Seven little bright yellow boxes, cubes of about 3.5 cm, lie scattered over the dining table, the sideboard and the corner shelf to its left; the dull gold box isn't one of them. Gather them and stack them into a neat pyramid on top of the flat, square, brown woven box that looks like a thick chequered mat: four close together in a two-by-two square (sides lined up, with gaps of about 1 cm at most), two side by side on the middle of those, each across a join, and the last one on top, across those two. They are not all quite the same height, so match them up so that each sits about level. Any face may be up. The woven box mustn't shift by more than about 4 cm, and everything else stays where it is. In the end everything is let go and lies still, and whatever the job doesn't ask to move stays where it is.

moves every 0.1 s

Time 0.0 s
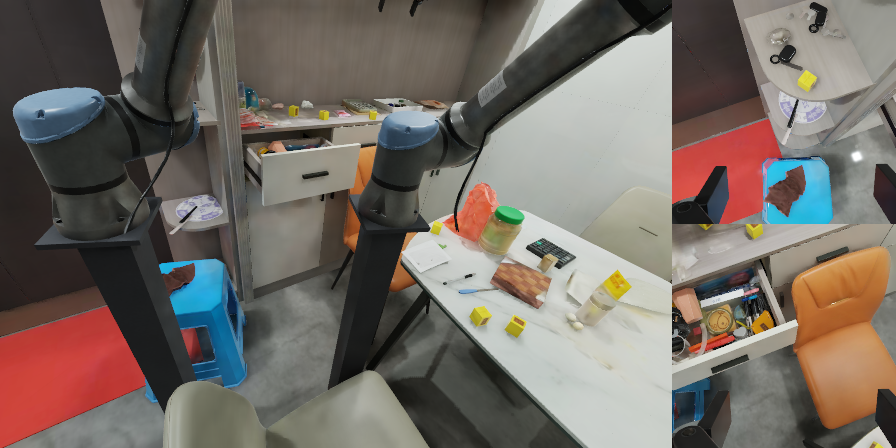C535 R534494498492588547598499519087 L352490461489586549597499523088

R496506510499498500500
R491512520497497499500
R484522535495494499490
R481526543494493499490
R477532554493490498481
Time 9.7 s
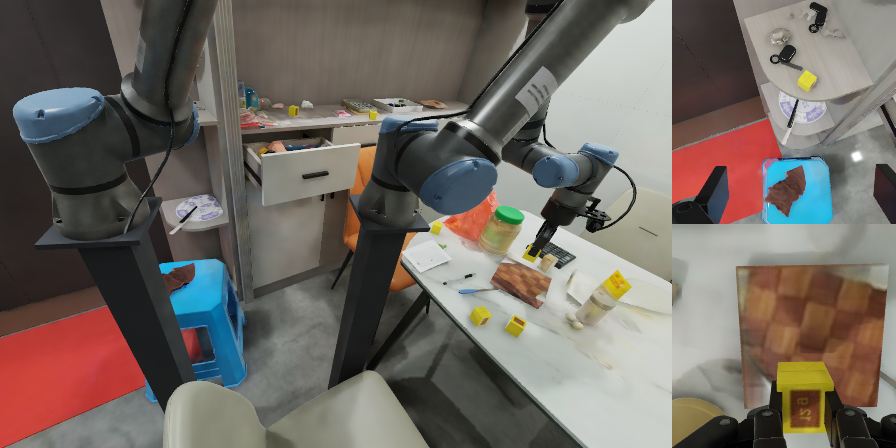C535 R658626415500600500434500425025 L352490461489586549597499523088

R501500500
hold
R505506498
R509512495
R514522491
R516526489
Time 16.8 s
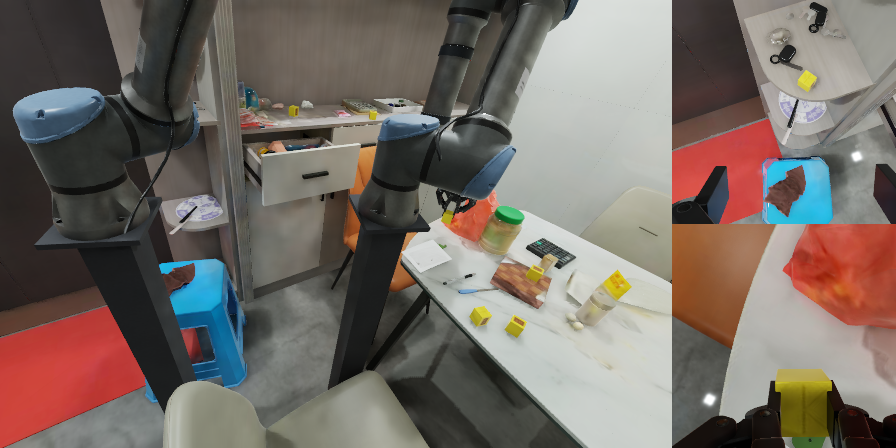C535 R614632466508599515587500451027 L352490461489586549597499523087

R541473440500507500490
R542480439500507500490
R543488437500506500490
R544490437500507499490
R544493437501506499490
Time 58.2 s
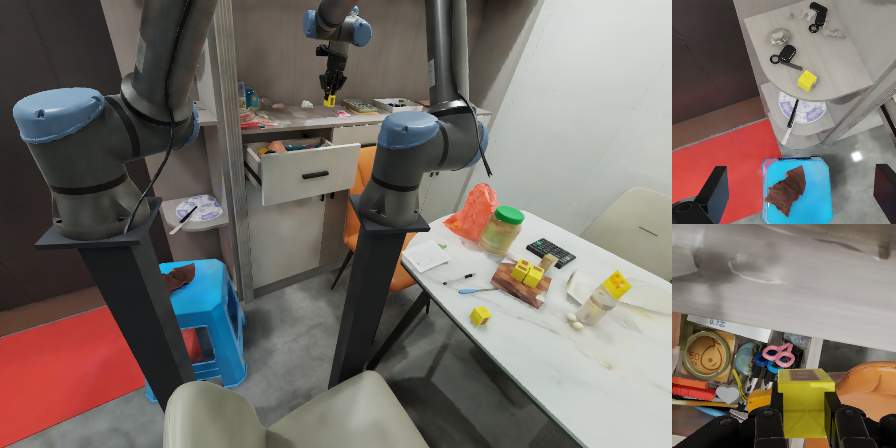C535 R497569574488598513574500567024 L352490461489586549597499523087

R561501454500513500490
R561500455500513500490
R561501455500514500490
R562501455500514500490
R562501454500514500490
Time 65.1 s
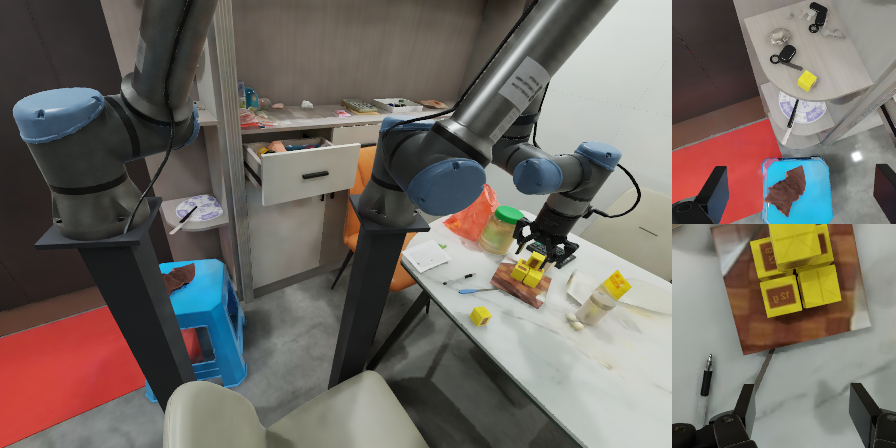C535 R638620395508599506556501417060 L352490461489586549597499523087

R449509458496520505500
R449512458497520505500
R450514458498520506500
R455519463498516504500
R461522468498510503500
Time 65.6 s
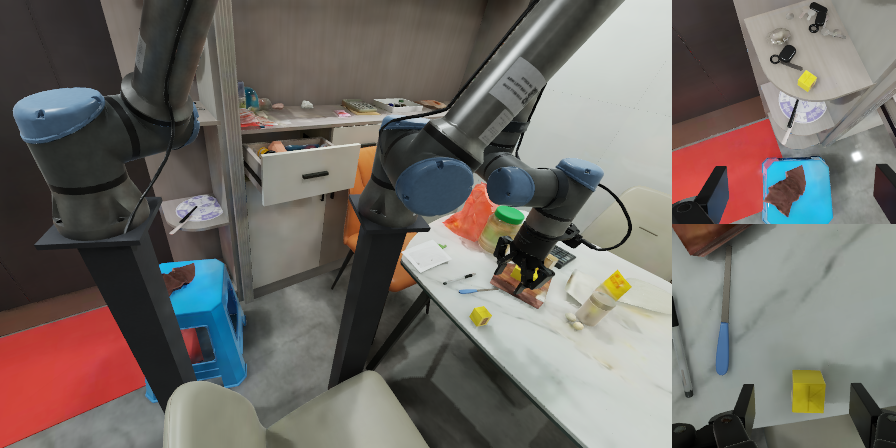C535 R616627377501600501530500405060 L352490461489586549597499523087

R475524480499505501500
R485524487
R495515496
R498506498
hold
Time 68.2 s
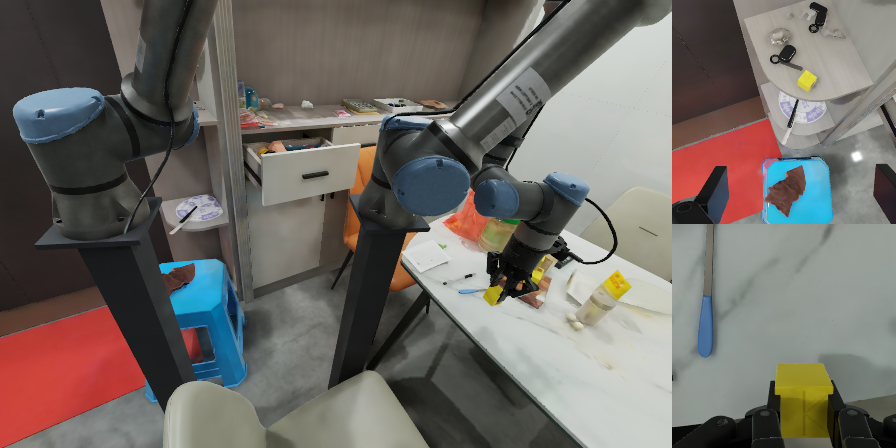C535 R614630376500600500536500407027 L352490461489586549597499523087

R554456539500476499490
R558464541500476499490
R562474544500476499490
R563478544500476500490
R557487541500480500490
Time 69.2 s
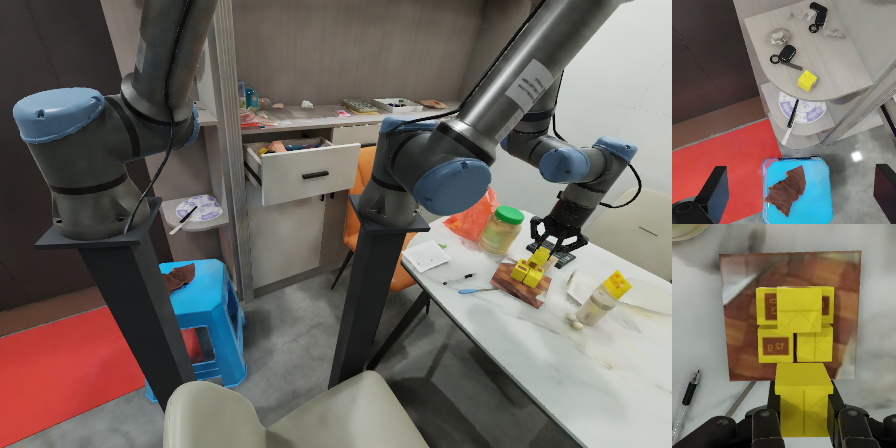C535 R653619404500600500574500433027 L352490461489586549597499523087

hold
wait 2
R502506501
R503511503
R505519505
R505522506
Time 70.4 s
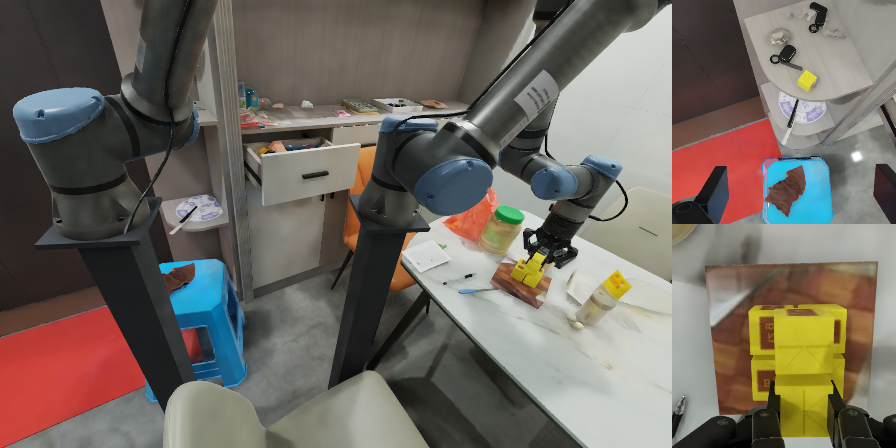C535 R656631406500600500574500433027 L352490461489586549597499523087

R500505500
R500502500500500500515
R500502500500500500515
R500501500500500500515
R500501500500500500508
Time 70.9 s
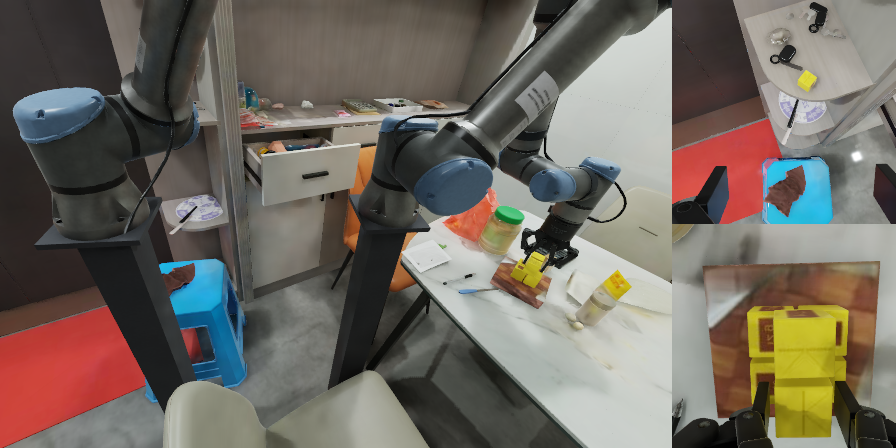C535 R656632406500600500574500433042 L352490461489586549597499523087

hold
hold
R500486500
R500471500
R495449505501498499500
R489439511501496499500
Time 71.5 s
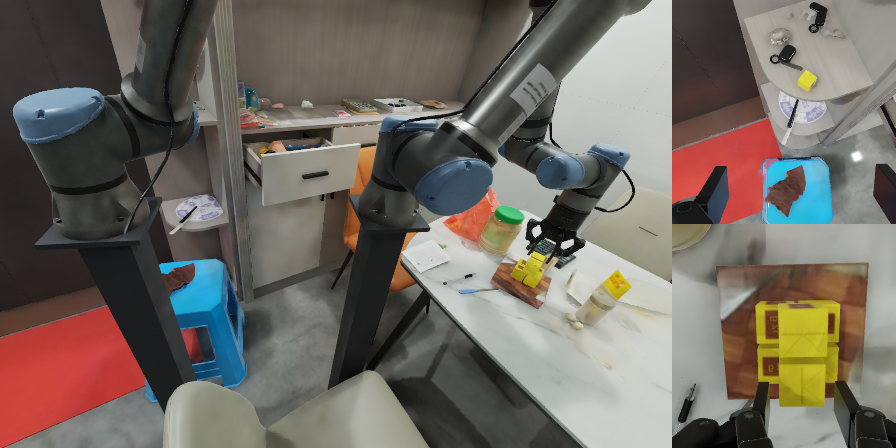C535 R655621407500600501575500434042 L352490461489586549597499523087

R470439529502490498500
R456446543503486498500
R442461555504483497507
R440470558504484497507
R437482560504484498510
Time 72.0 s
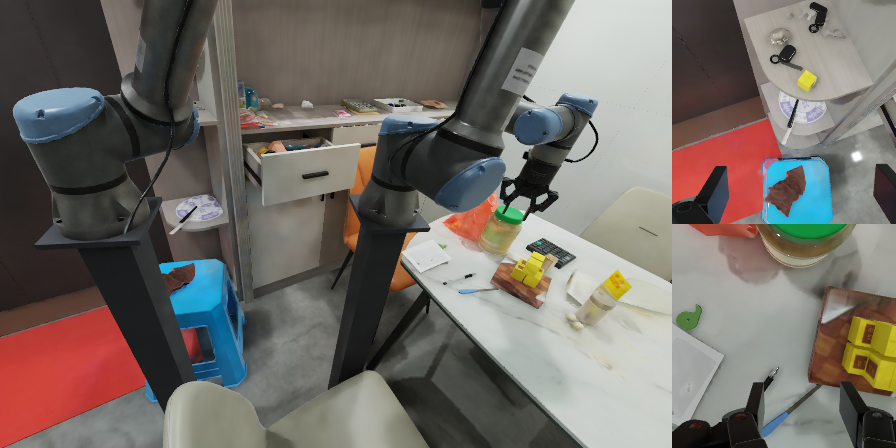C535 R633601428503600505588500452049 L352490461489586549597499523087

R437485561505484498500
R436489561505484498506
R435489562505484498500
R434490561504484499506
R434490559505484499500
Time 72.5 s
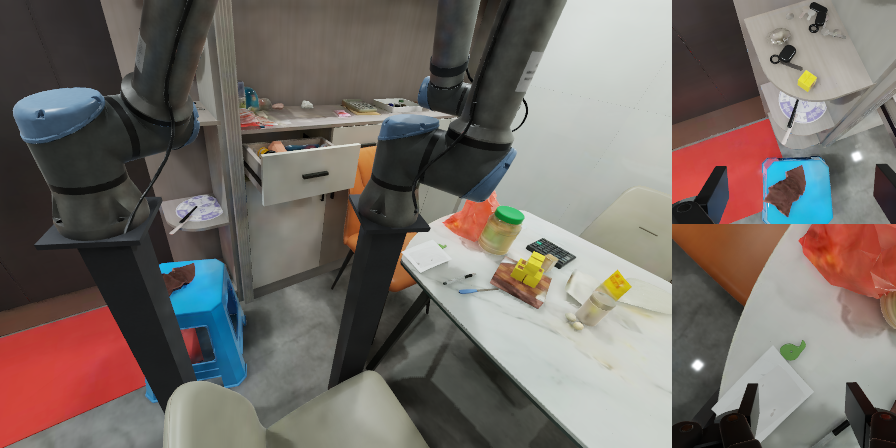C535 R604596456503599513597500476057 L352490461489586549597499523087

R431490555505484499505
R429490553505484499500
R426490549504484499500
R424490547505484500500
R422490542505484500500
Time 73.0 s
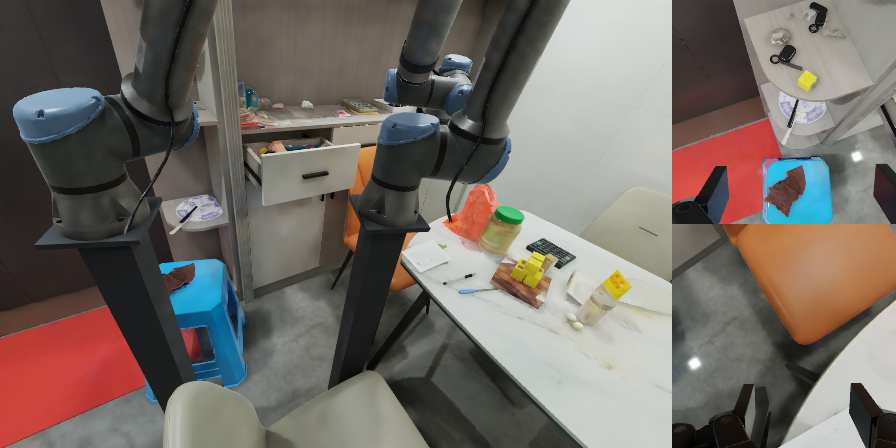C535 R571592479500598521600500501060 L352490461489586549597499523087

R420490540505484500500
R419490535504484500500
R417490533505483501500
R416490530505483501500
R415491528505484501500
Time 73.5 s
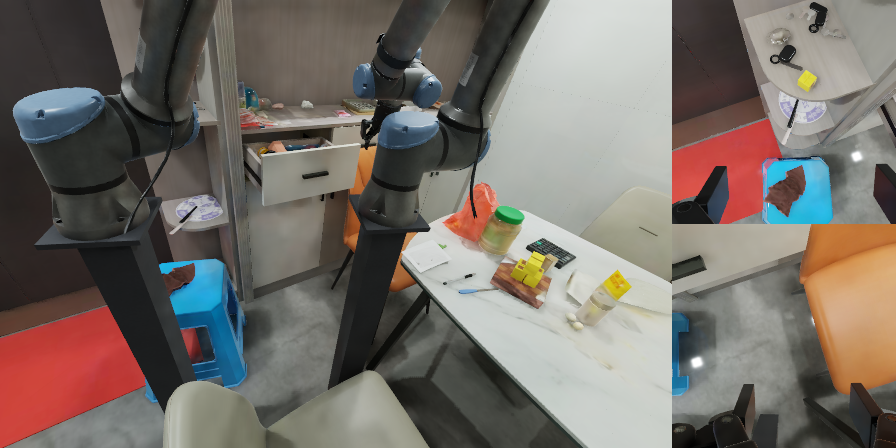C535 R534588495493596527596500527060 L352490461489586549597499523087

R415490527504484501500
R415490527504484502500
R415490528504484502500
R415491527504484502500
R415491527504484502500
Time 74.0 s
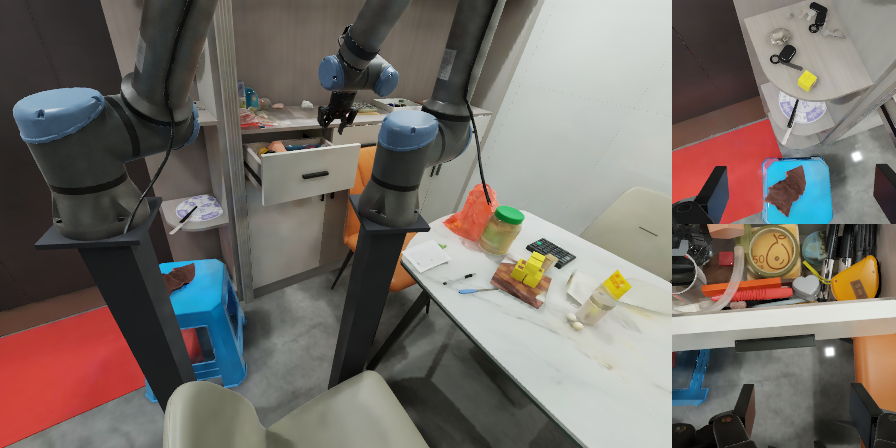C535 R495583508483594530587500550060 L352490461489586549597499523087

R415491526504483502500
R413490522504484503500
R412490518503483503500
R411490509503484503500
R411490504503483503500
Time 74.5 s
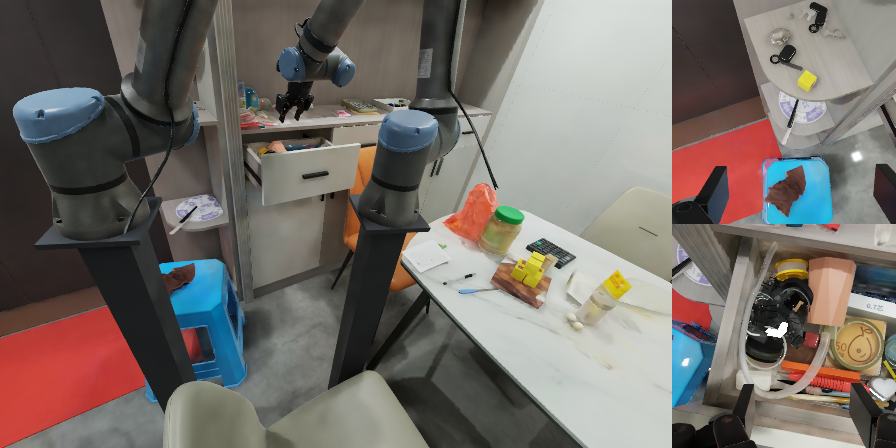C535 R456579517471591530571499570060 L352490461489586549597499523087

R412491492503484503500
R412490486503483504500
R415490472502484504500
R418490465502484504500
R420490459502485504500
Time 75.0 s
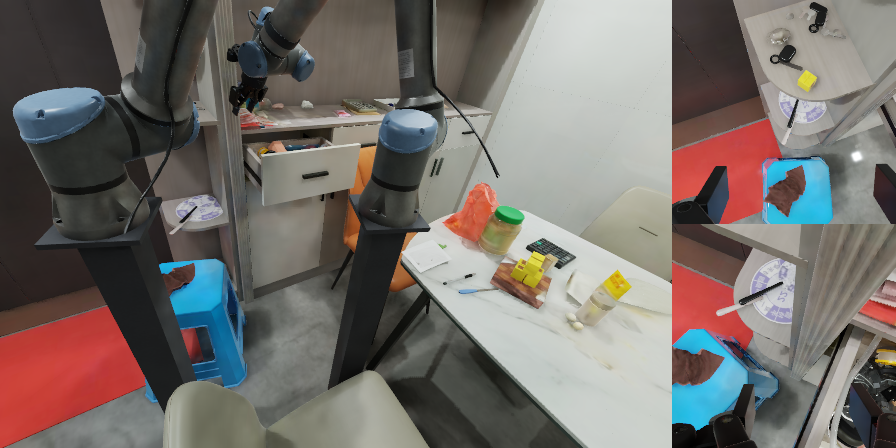C535 R417574507459588524551500586060 L352490461489586549597499523087

R420491460502486503500
R417490472501492502500
R415490484500497500500
R418489512
R423490531
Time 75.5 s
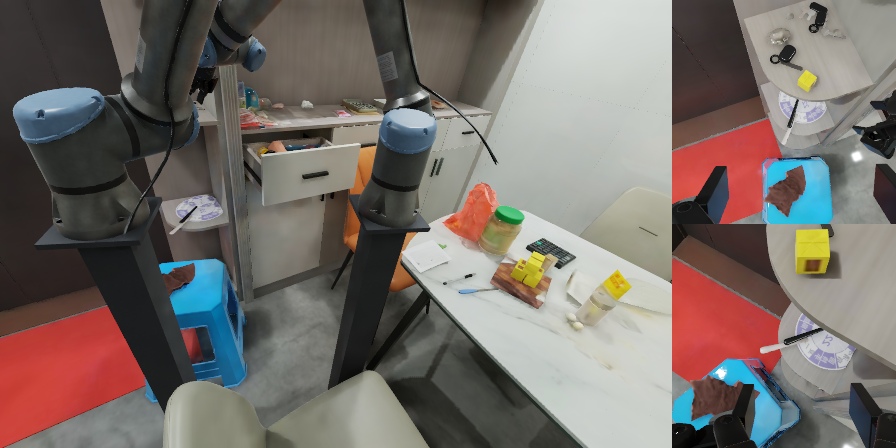C535 R379570501455587521543500590060 L352490461489586549597499523087

R435494545
R444498544
R460505535
R469509526
R485509512
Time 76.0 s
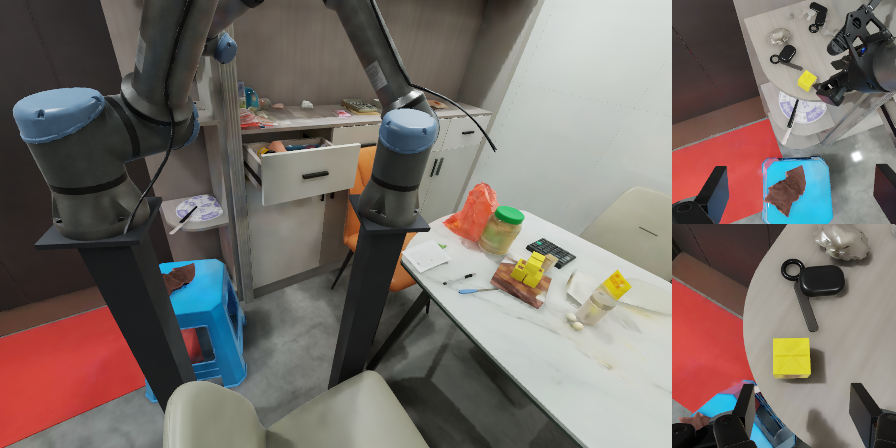C535 R358570517456587522543500590060 L352490461489586549597499523087

R493504505
hold
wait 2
R496508500
R492516500
R486526502
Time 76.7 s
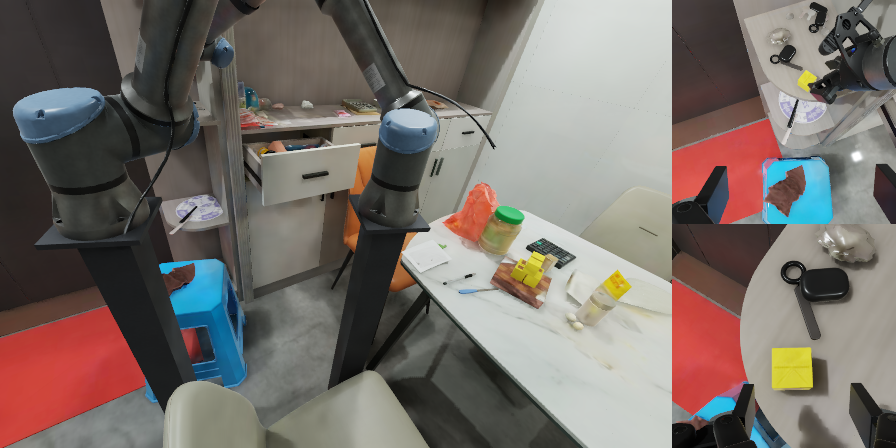C535 R356574518456587521543500590060 L352490461489586549597499523087

R483531503
R483530505
R486525505
R491515504501500501486
R494509502501500501486
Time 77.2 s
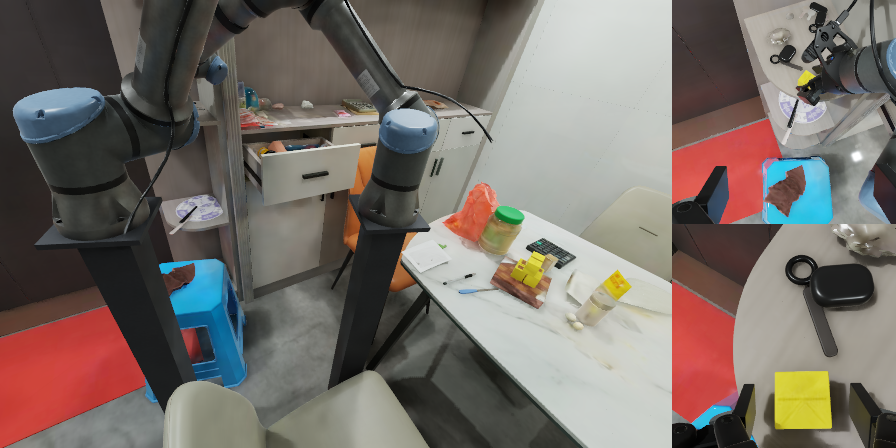C535 R350585520455587522543500590053 L352490461489586549597499523087

R497503501500500500460
R499503500500499500460
R500501500500500500460
R500501500500500500471
R501501500500500499473
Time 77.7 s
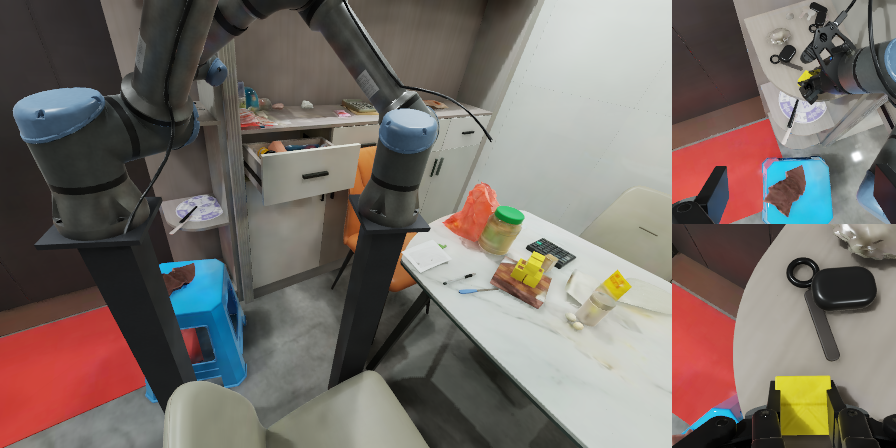C535 R349586520455587521542500591027 L352490461489586549597499523087

R501501500500500500473
R500501500500500500473
hold
hold
hold
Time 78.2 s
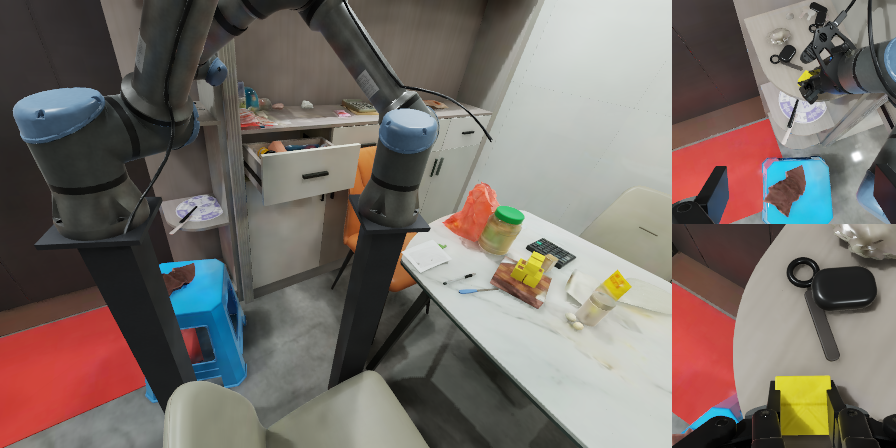C535 R349586520455587521542500591027 L352490461489586549597499523087

hold
R501486500
R501471500
R514453490
R526444480
R550457462
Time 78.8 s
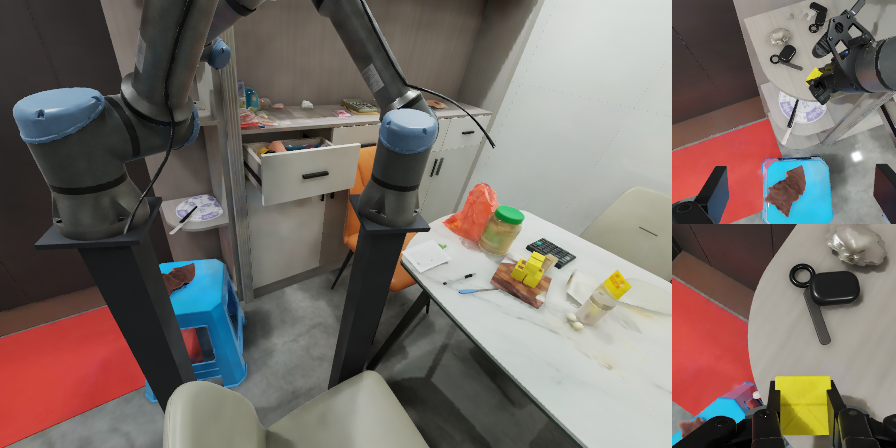C535 R356572515456587521542500591027 L352490461489586549597499523087

R562472452
R576488453
R579491460
R585495482501506501490
R587495497501511501490
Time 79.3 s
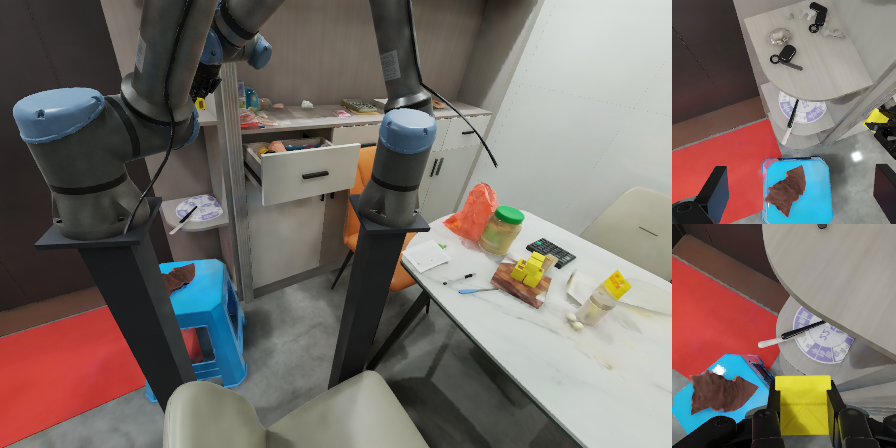C535 R391568498456587523546499589027 L352490461489586549597499523087

R587495522500515501490
R584496533500516501490
R582496542500516501490
R582496540501516500490
R585496533501516500490
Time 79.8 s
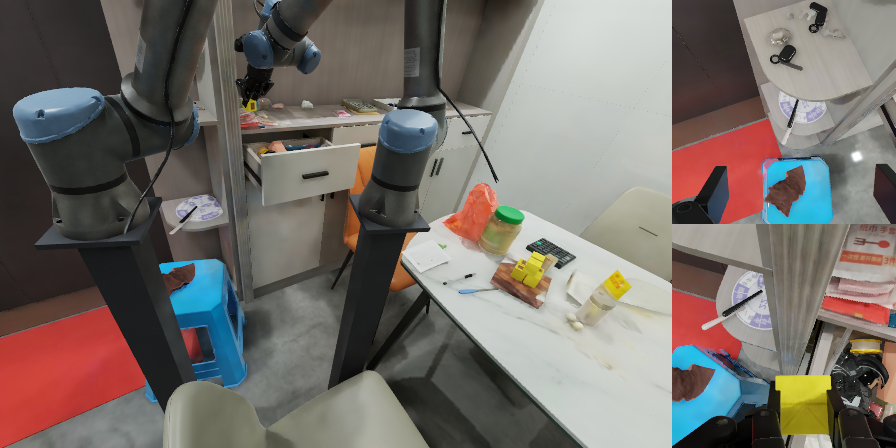C535 R430568513463587533566499575027 L352490461489586549597499523087

R588496524501516500490
R591496511500516501490
R591496503500516501490
R591497492500516501490
R590497487501516501490
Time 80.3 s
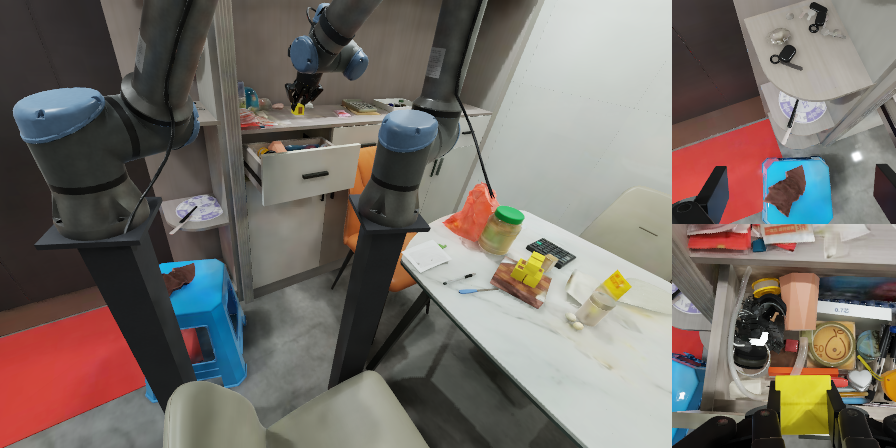C535 R471568515473587541583500556027 L352490461489586549597499523087

R589497480501516501490
R588497477501516500490
R588497475500516500490
R588497475501516500490
R588498477501516501490
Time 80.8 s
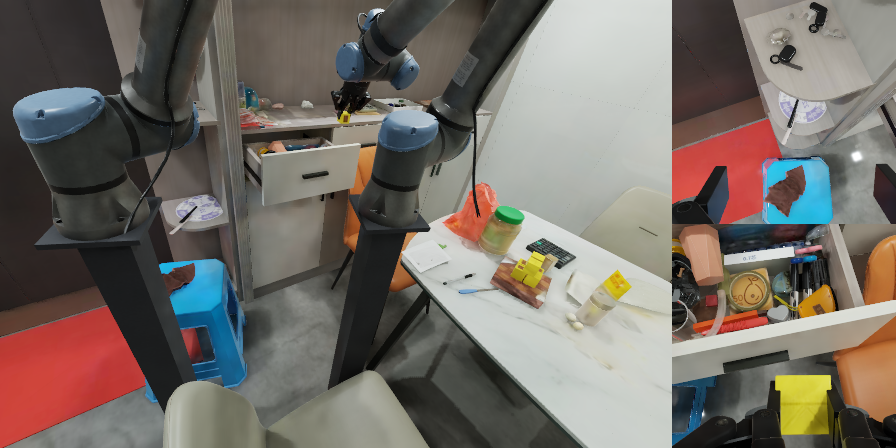C535 R512567504484587547594499534027 L352490461489586549597499523087

R587498478501516500490
R588498481500516500490
R589498481500516500490
R591500479500516501490
R591502476501515501490
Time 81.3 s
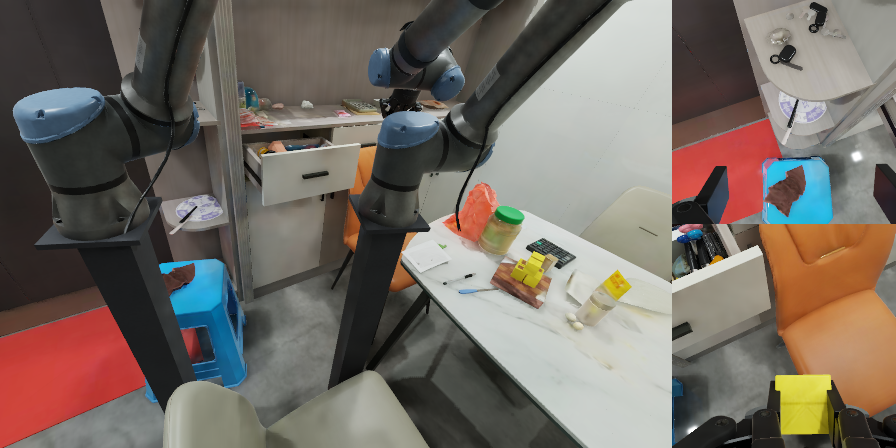C535 R552567494496587549600500509027 L352490461489586549597499523087

R590506470501515500490
R589509465501515500490
R586514457500516500490
R583517452500516500490
R577522444500516500490
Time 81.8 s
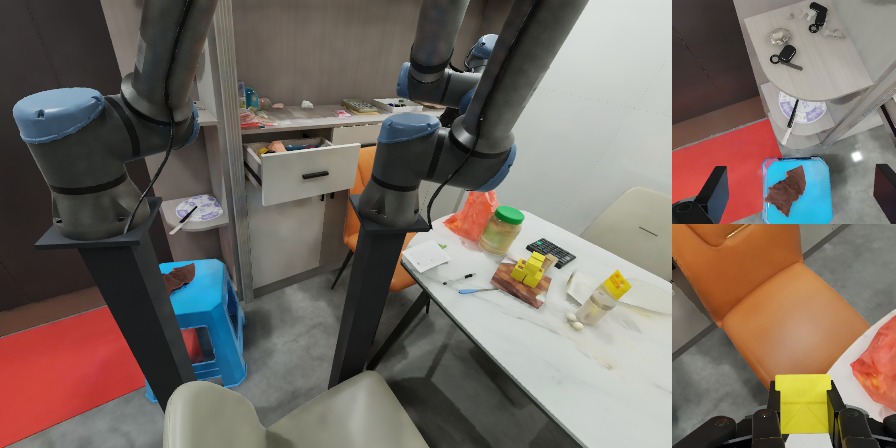C535 R591573475508587549599500484027 L352490461489586549597499523087

R573524440500516500490
R566528434500516500490
R561530432500516500490
R556532430501515499490
R553533430500515500490
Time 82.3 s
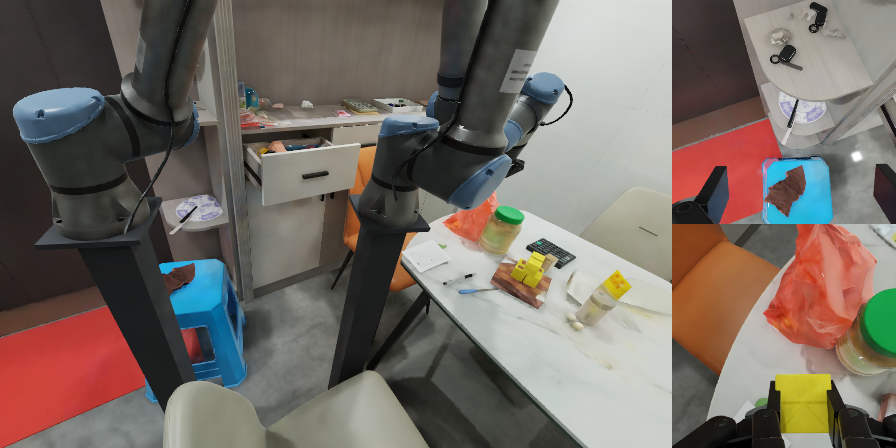C535 R620587444520587546592500460027 L352490461489586549597499523087

R551533431500515499490
R551533432500516500490
R551535434501516499490
R551537436500516500490
R546538444500513500490
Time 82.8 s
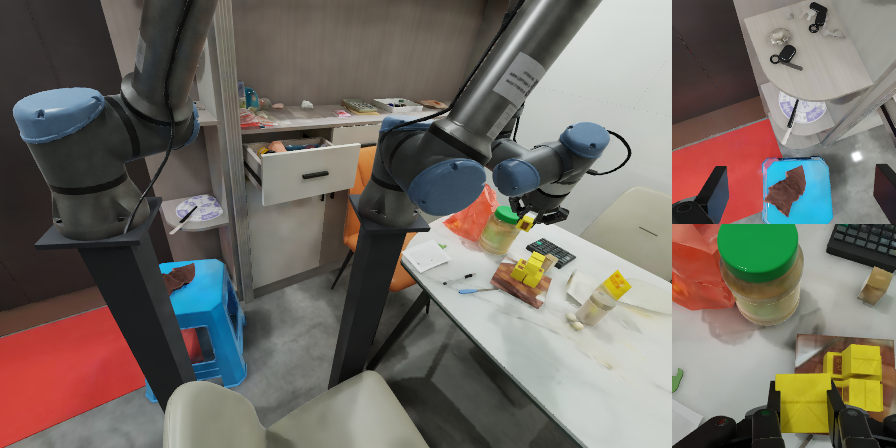C535 R642603414530587539579500439027 L352490461489586549597499523087

R541537452500511500490
R528534468500505499490
R518532480
R508519493
R505508497
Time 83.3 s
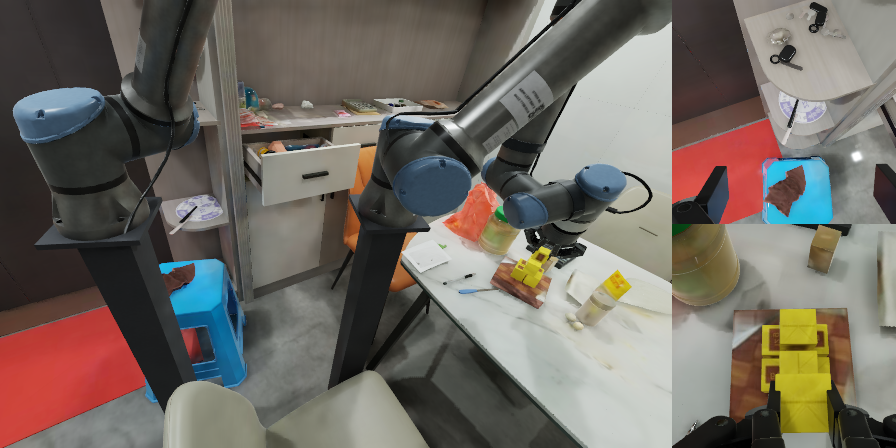C535 R652617402533587537575500433027 L352490461489586549597499523087

R502498500
R501498500
hold
R502498500
R502498500
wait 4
R504502505
R508503510
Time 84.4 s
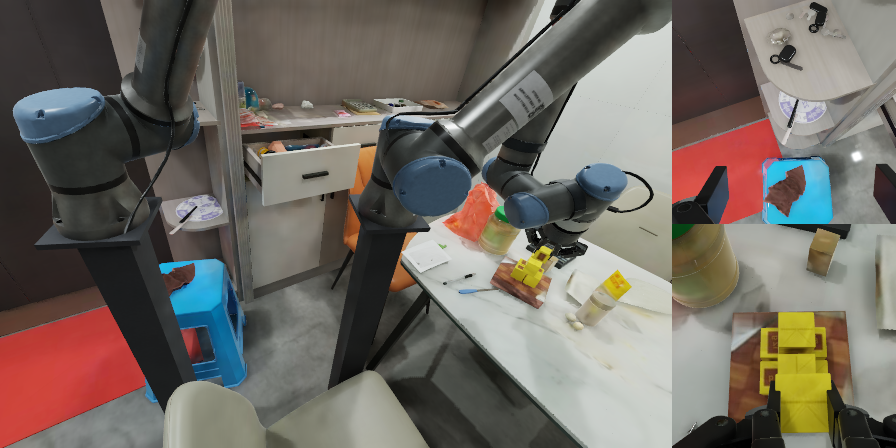C535 R653616403534587537575500434027 L352490461489586549597499523087

R514506516
R516508519
R515511517
R512513513
R506514506
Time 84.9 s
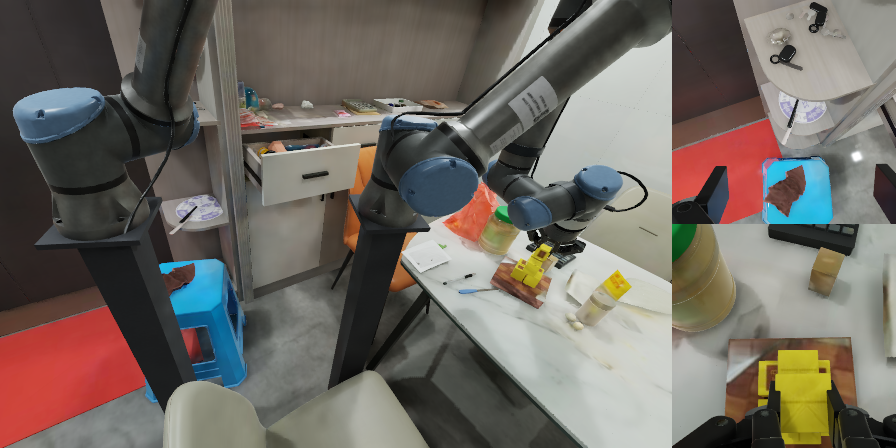C535 R659620410534586537575499434027 L352490461489586549597499523087

R503513504
R500509501
R501506501
R500503500500501500515
R500503500500501500515
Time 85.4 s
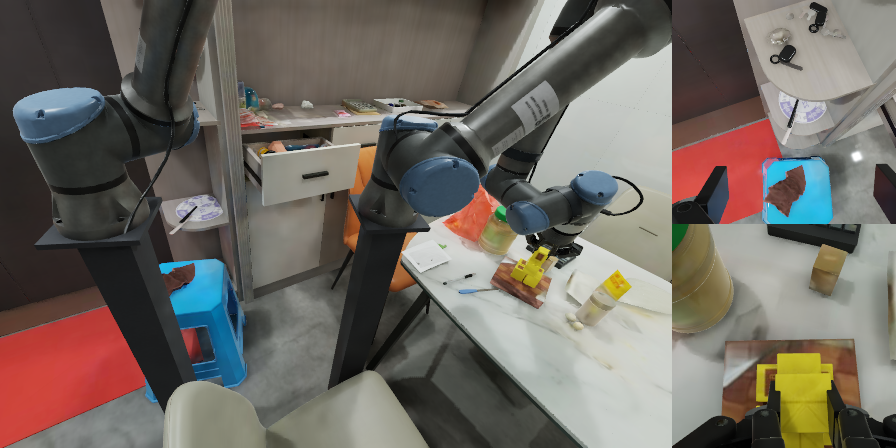C535 R660623410534586537574499433031 L352490461489586549597499523087

R500502500500501501515
R500502500500500501508
hold
hold
hold
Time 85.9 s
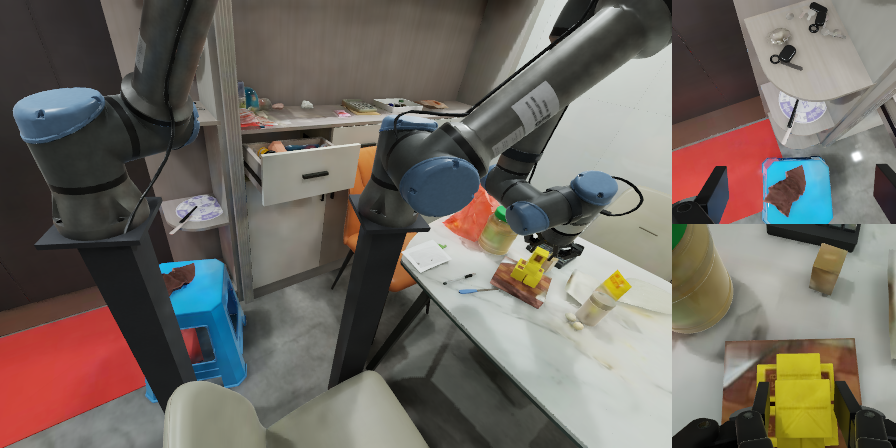C535 R660623411534587537574500433042 L352490461489586549597499523087

hold
R498489498
R497477496
R488459494500500500507
R481452493500500499507
R458458494500500499518
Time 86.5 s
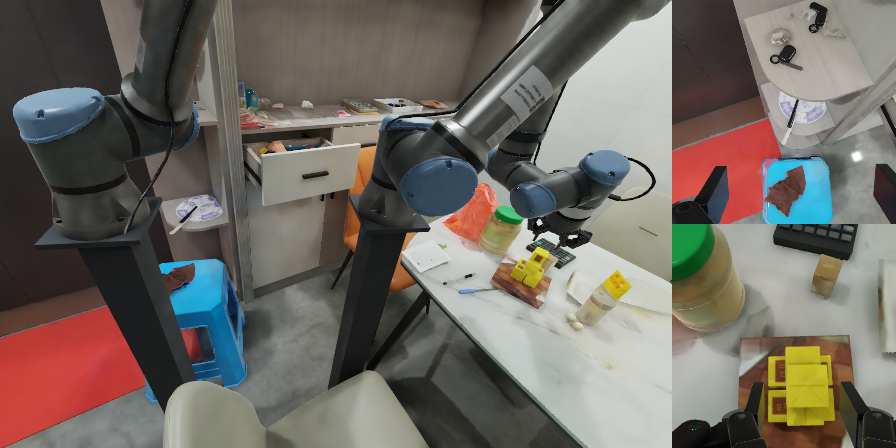C535 R654610408534587537574500433049 L352490461489586549597499523087

R442470495500500499511
R435484497500500500511
R442488498
R455493499
R464494499
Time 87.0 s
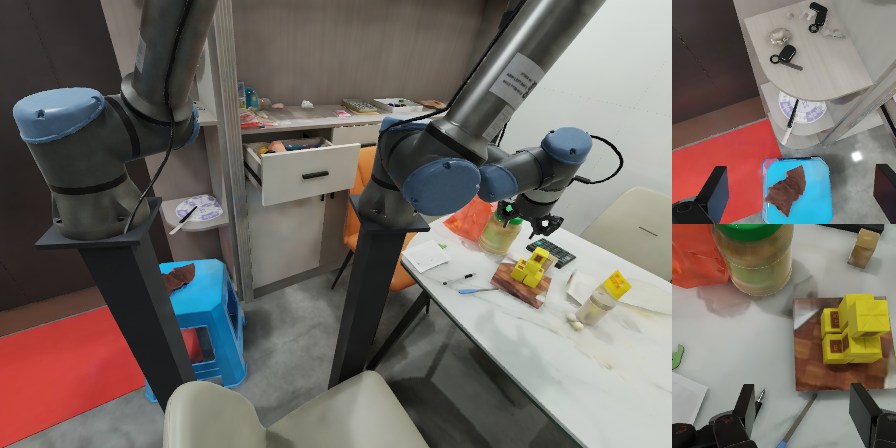C535 R629603407534587537574500433060 L352490461489586549597499523087

R482497500
R493498500
hold
hold
hold
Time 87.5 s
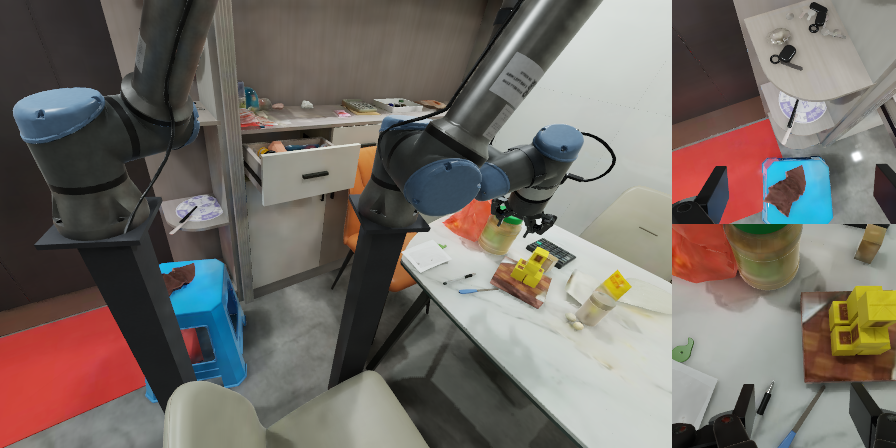C535 R626602407534587537574500433060 L352490461489586549597499523087

hold
hold
hold
hold
hold
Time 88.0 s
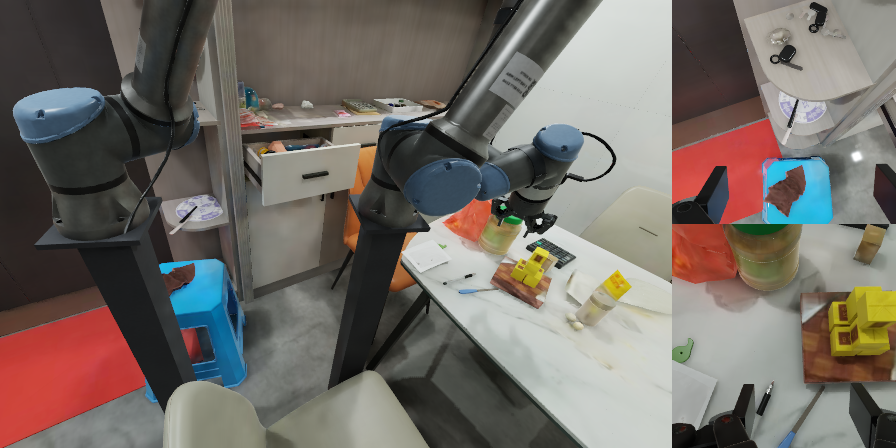C535 R626602407534586537574500433060 L352490461489586549597499523087

hold
hold
hold
hold
hold
